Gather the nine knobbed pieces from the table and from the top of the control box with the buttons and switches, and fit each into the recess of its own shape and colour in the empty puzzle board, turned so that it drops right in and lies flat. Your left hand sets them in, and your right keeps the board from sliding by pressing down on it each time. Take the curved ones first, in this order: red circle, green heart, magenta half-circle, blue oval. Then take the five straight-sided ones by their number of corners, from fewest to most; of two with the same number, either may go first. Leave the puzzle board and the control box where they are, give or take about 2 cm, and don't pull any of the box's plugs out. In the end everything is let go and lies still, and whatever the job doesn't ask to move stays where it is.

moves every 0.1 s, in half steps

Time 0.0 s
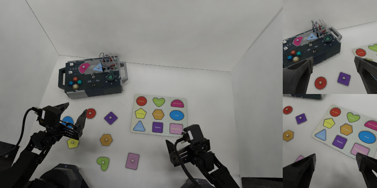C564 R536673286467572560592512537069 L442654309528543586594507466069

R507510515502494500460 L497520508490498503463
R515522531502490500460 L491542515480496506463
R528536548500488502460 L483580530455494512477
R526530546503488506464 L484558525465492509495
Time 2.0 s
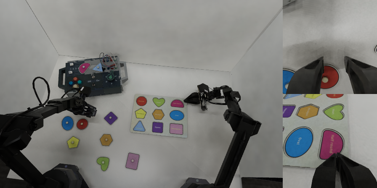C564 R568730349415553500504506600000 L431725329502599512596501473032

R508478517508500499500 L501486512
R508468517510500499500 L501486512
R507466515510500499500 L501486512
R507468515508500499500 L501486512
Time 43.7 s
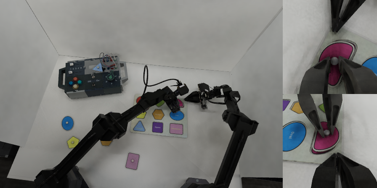C564 R569732353415553502503501600000 L556730348549585520537500407012

R499512494 L513490487
R499512494 L513492487
R499512494 L511494489
R499512494 L507498491
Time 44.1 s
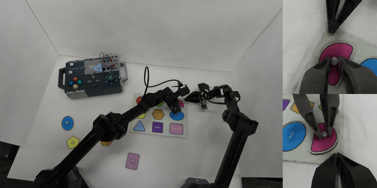C564 R569732353415553502503501600000 L558730347550584520537500407012

R499512494 L504500496
R499512494 L502502498
R499512494 L502502498
R499512494
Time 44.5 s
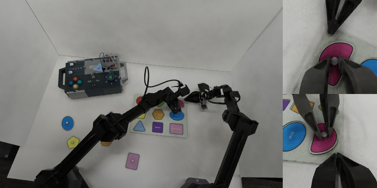C564 R569732353415553502503501600000 L558730347550584521537501407012

R499512494 L502502496
R499512494 L502502496
R499512494 L502502496
R499512494 L502500496
R499512494 L502502496
R499514494 L502500496
R499512494 L502500496
R499512494 L502502496
R499512494 L502500496
R499512494 L502500496
R499512494 L502502496
R499512494 L502500496
R499512494 L502504496
R499512494 L503506494
R499512494 L502508496
R499512494 L502508496
R499512494 L502506496500500500520
R499512494 L502504496500500500520
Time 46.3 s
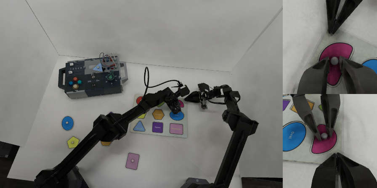C564 R569732353415553502503501600000 L558731347550584521538501407022

R499512494 L502504496500500500515
R499512494 L502504496
R499512494 L504472498
R499512494 L506440499
